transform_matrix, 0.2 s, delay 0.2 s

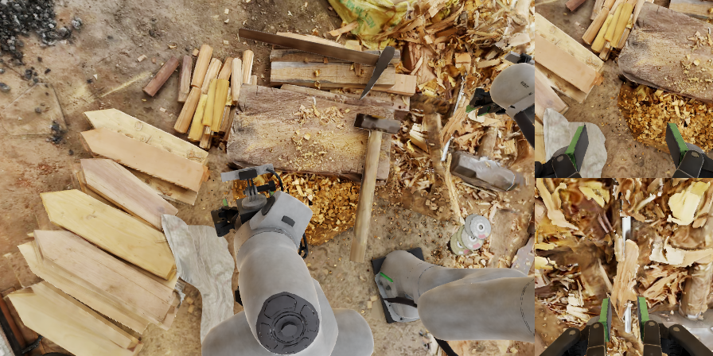R 451 -493 143, -1 -1 -100, -53 -85 1, 32. L 343 251 378, 44 0 -90, 1 -100 1, 88. Camera 328 275 1031, 7 -11 -99, -23 -97 9
right matrix: 0.851 -0.526 -0.005 0.451 -0.526 -0.851 -0.007 -0.493 -0.001 0.008 -1.000 0.143; gripper: 0.032
left matrix: 0.898 0.008 0.440 0.343 0.011 -1.000 -0.004 0.251 0.440 0.008 -0.898 0.378; gripper: 0.088

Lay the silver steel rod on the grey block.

right matrix: 0.845 -0.534 0.002 0.455 -0.534 -0.845 -0.001 -0.500 0.002 0.000 -1.000 0.124
